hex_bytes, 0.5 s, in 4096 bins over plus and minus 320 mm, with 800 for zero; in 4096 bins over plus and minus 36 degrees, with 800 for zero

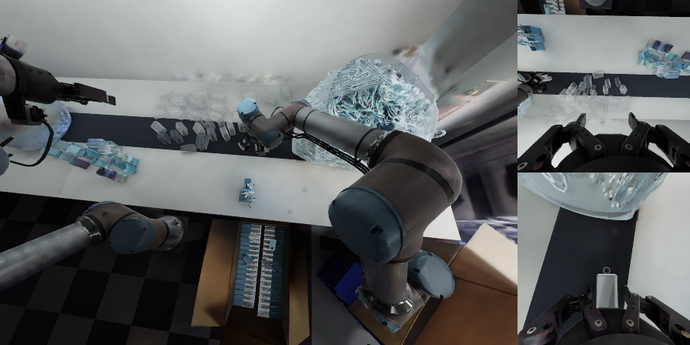R -19 750 395, 14 99 1, 7 0 -100, 66. L -488 346 350, 6 88 48, -100 2 9, 88. Camera 1432, -5 95 32, 100 5 0

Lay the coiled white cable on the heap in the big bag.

8167FF7678008008003E2800800800800800800000
